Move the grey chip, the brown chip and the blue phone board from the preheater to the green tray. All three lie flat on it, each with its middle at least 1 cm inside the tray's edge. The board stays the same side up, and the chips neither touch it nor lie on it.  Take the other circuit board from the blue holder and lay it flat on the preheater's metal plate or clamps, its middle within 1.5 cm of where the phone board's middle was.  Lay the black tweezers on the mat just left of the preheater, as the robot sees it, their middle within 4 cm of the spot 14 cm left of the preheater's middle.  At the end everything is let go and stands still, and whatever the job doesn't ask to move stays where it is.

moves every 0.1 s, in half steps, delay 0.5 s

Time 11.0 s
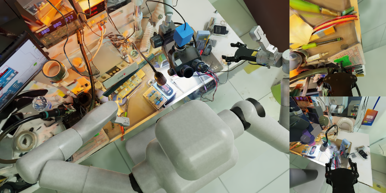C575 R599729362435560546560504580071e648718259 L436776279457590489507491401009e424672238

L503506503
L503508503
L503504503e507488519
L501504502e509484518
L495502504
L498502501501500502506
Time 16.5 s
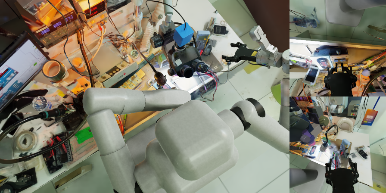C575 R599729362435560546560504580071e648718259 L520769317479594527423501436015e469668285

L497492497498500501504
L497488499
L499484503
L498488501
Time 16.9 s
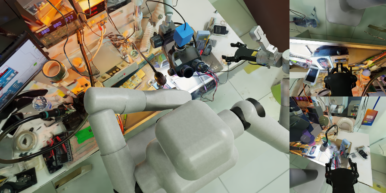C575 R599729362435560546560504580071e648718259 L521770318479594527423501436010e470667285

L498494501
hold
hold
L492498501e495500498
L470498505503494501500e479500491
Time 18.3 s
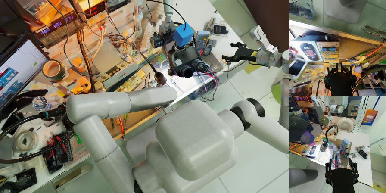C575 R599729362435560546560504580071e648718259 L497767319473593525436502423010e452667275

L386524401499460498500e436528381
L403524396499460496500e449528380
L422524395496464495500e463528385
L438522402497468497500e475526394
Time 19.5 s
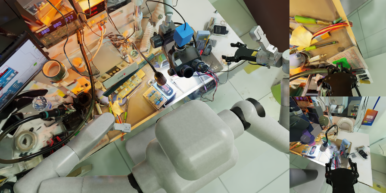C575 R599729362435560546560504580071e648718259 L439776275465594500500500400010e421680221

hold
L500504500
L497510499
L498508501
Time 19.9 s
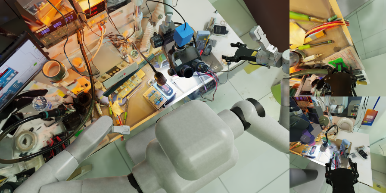C575 R599729362435560546560504580071e648718259 L439777272465594499503500400010e420681217

L499506498e500486511
L500506500e501484513
L496502501500500500514
L497500503500500500506
L498494501500500500505
L498490501
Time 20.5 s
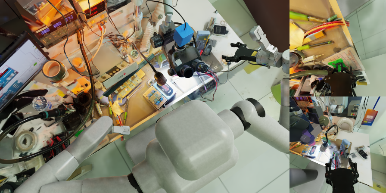C575 R599729362435560546560504580071e648718259 L439778272466594499503500400010e420681217

L501480502500500500540
L501472502500500500540e503476497
L499478503502500499540e502476499
L497490503501502502521
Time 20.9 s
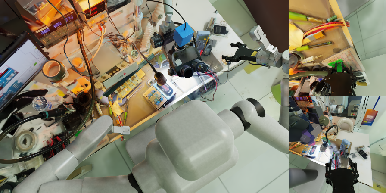C575 R599729362435560546560504580071e648718259 L439779272466594499503500400018e421679218

L499498503501502502510
hold
hold
hold
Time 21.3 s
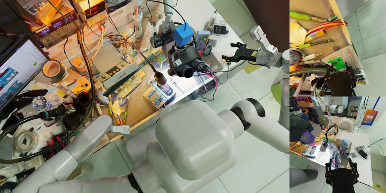C575 R599729362435560546560504580071e648718259 L439775272466594499504500400054e421677218

hold
L506496510500504500500e501496513
L523486542503514501500e502490542
L552472583505528502500e508484581
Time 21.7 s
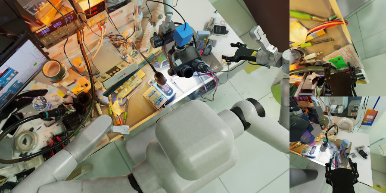C575 R599729362435560546560504580071e648718259 L439774272466594499503500400069e421675219

L590464609506538500500e517482614
L630462617507546495500e533482633
L661462609506552493500e548486638
L681466588505552491500e559494634
L680472558504546488500e562500615
L650478531502538488500e555502586
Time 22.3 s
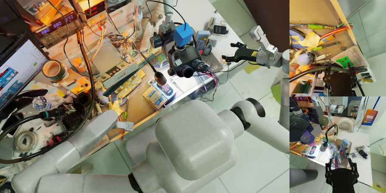C575 R599729362435560546560504580071e648718259 L449769286466594508487503401069e424673233

L596486514502524493500e538502552
L540494504499510496500e517502521
L511500500
hold
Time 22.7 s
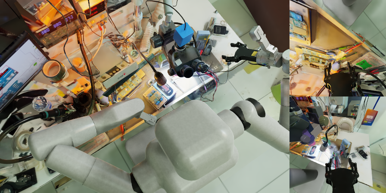C575 R599729362435560546560504580071e648718259 L483762304477595521454509411069e432670256

hold
hold
hold
L506502504e507500508
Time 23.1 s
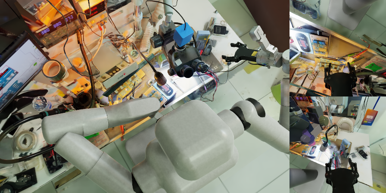C575 R599729362435560546560504580071e648718259 L494760306482596524445511417069e438671265

L520506513500504504500e526498528
L541512527498510507500e550498551
L560518532495514510500e571500567
L574520535495516510500e588502571
L583522530497516510500e597504565
L580520524497516510500e592506554
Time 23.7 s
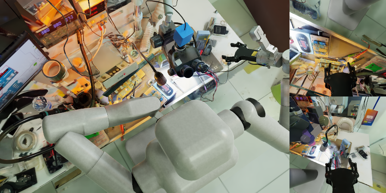C575 R599729362435560546560504580071e648718259 L496761307482596523445510417069e442671268

L568518514499514509500e580506539
L544512508500508504500e552504523
L518506502e521502509
hold
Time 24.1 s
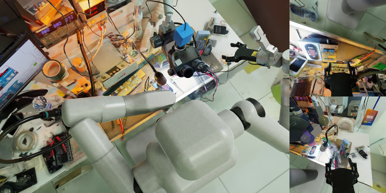C575 R599729362435560546560504580071e648718259 L510765314478595523436504423069e456671279

hold
hold
hold
L498506501
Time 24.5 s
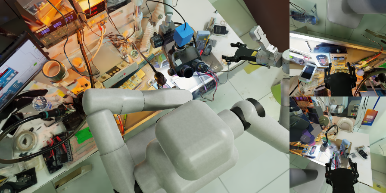C575 R599729362435560546560504580071e648718259 L520767316476594524431501427069e467671286

L500512500
L500512500e516484502
L501510502e518478502
L494506507
L496506501
L498504501
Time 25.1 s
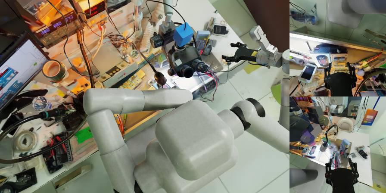C575 R599729362435560546560504580071e648718259 L520768316476594524431500427069e468671286

L500504500
L501502502500500500460e507494502
L501500502500500500460e506492500
L500500500500500500460
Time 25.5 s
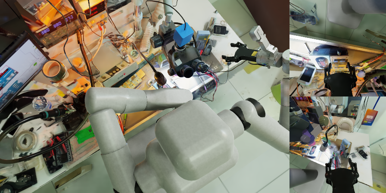C575 R599729362435560546560504580071e648718259 L520770316476594524431500427069e470670286

L500500500500500500460
L500500500500500500460
hold
L500492500
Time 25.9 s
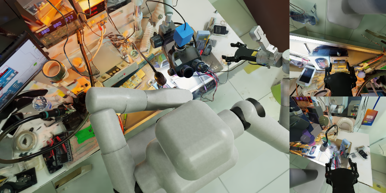C575 R599729362435560546560504580071e648718259 L520771316476594523431500427063e470670286

L500486500
L501478502
L499474503
L500482504e505476496
L499492503e507482497
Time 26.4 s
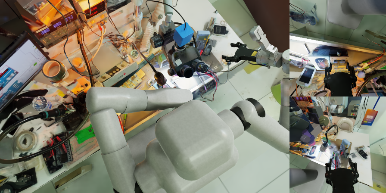C575 R599729362435560546560504580071e648718259 L520770316476594523431500427063e471669286

L497496503
hold
hold
hold
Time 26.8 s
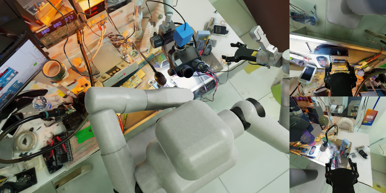C575 R599729362435560546560504580071e648718259 L520767315476594522431500427063e470667286

L493498498501498502490e497498499
L471496496501492502490e479496491
L441492491500486500490e451496480
L414486484497478499490e427494467
L397484474495472498490e413496453
L389484464495468498490e403498439
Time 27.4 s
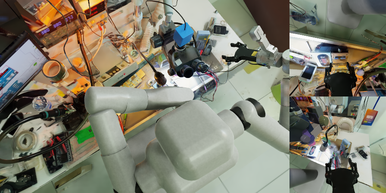C575 R599729362435560546560504580071e648718259 L520766316476594523431500427063e470665285

L386486450494466496490e400502426
L393488437495464493490e402504414
L400490427495464493490e409508405
L415492422493466492490e418512401
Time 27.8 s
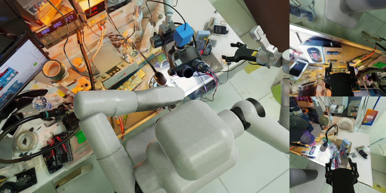C575 R599729362435560546560504580071e648718259 L507765313473595518440499420063e460664280

L431494424494468491490e431516402
L447494431496472491490e446516407
L462496437497476493490e460514419
L475498452498482494490e474512439
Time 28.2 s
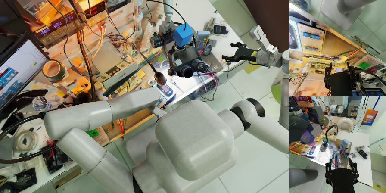C575 R599729362435560546560504580071e648718259 L485762302473596508461497408063e441665265

L486500471499490496490e485508463
L494500490e494504485
hold
hold
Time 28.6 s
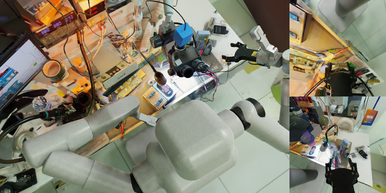C575 R599729362435560546560504580071e648718259 L472761285479598498483494402063e428667246

hold
hold
hold
hold
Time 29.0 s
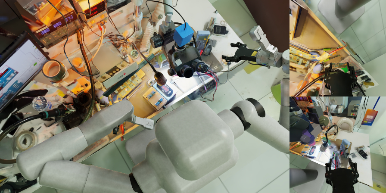C575 R599729362435560546560504580071e648718259 L470761281481598497486494401063e425669239

L474508499501492504490e494504485
L412530496508474510490e482514445
L350556475510456515490e475528398
L321570439510448520490e478538373
L342570414505452517490e489538380
L401550423500468511490e497526417
L459522462500486504490e501512463
L493504492
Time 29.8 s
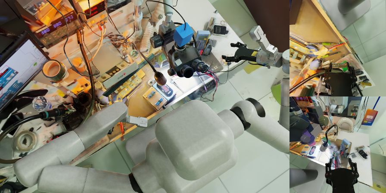C575 R599729362435560546560504580071e648718259 L458765281476597499498498400063e424671233

hold
hold
hold
L497504503
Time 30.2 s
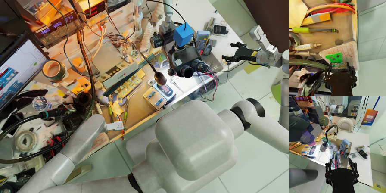C575 R599729362435560546560504580071e648718259 L432776268466594494525503403063e421677213

L497508503
L500510500
L502510499
L499506498500500500514
L499502498500500500508
L500502500500500500506
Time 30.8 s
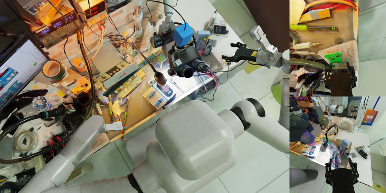C575 R599729362435560546560504580071e648718259 L431777268466594495525504403063e421677212

hold
hold
hold
hold
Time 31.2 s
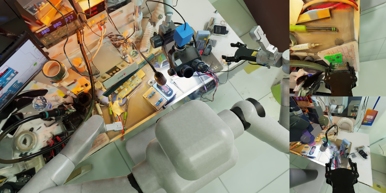C575 R599729362435560546560504580071e648718259 L431778268466594495525504403066e421678213

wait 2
L500492500
L500486500
L500478500500500500489
L500474500500500500489
L501482502500500500492
L501494502
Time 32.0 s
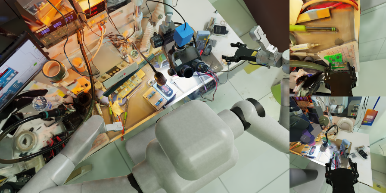C575 R599729362435560546560504580071e648718259 L431778268466594495525504403069e421678213

L500498500e499508492
Le499508492
hold
hold
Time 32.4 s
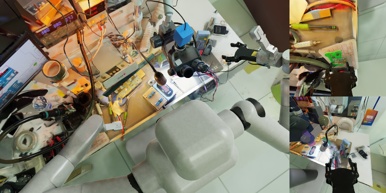C575 R599729362435560546560504580071e648718259 L431774268466594494526503403060e421676211

hold
hold
L506496510500508500500e500500506
L525488537498524501500e498492533
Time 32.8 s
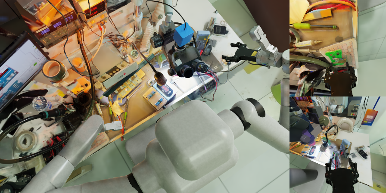C575 R599729362435560546560504580071e648718259 L431774268466594494526503403059e421677211

L554478567499546503500e498484572
L583472590497564503500e503478600
L608472593494572502500e512480618
L624476585494574502500e522486622
L624480565496568501500e529490611
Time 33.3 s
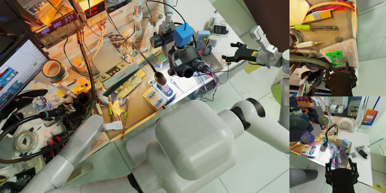C575 R599729362435560546560504580071e648718259 L432773270466594495521503402059e421677213

L610486545496556501500e529496590
L572490525498536501500e521500558
L532498509500516500500e510500524
L507500502
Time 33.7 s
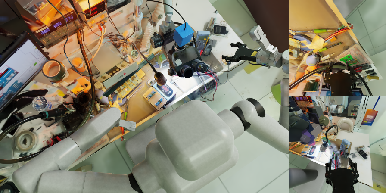C575 R599729362435560546560504580071e648718259 L449768287465593508477500403059e423673231

hold
hold
hold
L500504522501502504500e507502519
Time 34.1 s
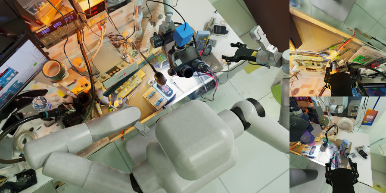C575 R599729362435560546560504580071e648718259 L468765295469593518446498416059e427672247

L503514572508512510500e526508554
L513524630516522518500e547518591
L532532664520530522500e571530614
L555532667522534524500e583538613
L566526640520530518500e581538591
L553518586511520511500e557528557
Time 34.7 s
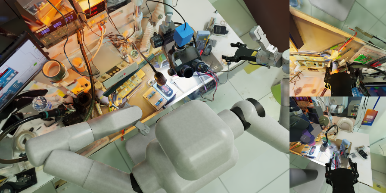C575 R599729362435560546560504580071e648718259 L468765299467592520444498417059e430672251

L524510534504508505500e527514524
L505504507
hold
hold
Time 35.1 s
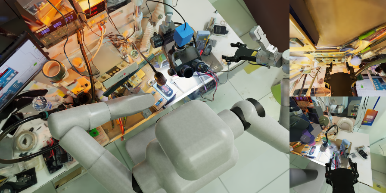C575 R599729362435560546560504580071e648718259 L475770332460582542427500431059e441677270

hold
L494506502
L491512506
L493510503e514480509
